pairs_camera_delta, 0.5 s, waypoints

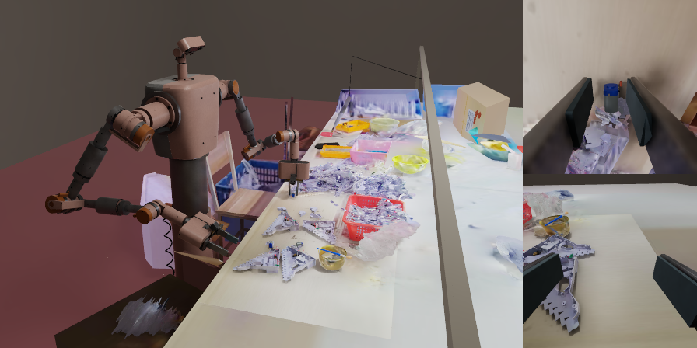R -107 241 1565, 88 44 -18, -35 33 -88, 78. L 157 90 2277, 0 94 33, -99 -5 14, 29. Camera 895, 0 -94 -34

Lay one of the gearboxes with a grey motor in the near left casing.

R: position x=+0 y=+1 z=-2 rotation rx=+0.0 ry=+0.0 rz=+0.1 | L: position x=+0 y=+9 z=+4 rotation rx=+0.1 ry=-0.1 rz=+0.1 grip=-26
